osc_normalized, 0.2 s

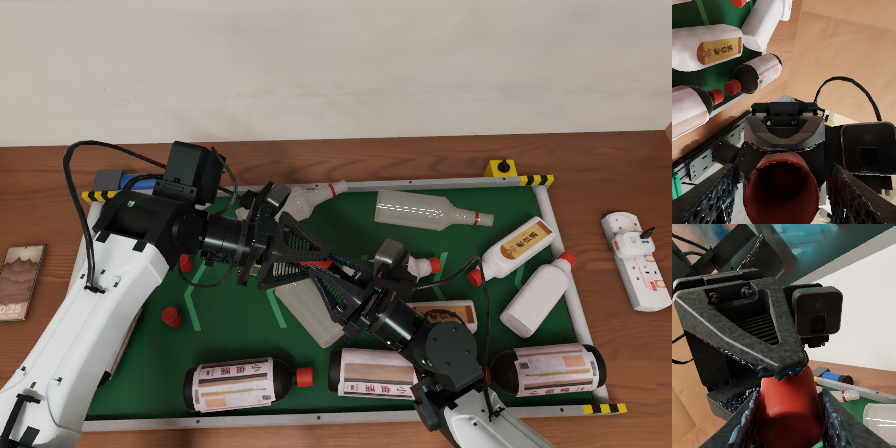R 311 -8 300, 58 78 23, 80 -48 -36, 29. L 314 2 304, -9 -91 -40, 14 -41 90, 50. Camera 78 -37 843, 48 1 -88, -1 -100 -2

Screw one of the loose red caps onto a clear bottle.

[0.004, 0.002, -0.010, -0.003, 0.007, -0.002, 1.00, 0.000, 0.000, 0.000, 0.000, 0.000, 0.000, -0.08]
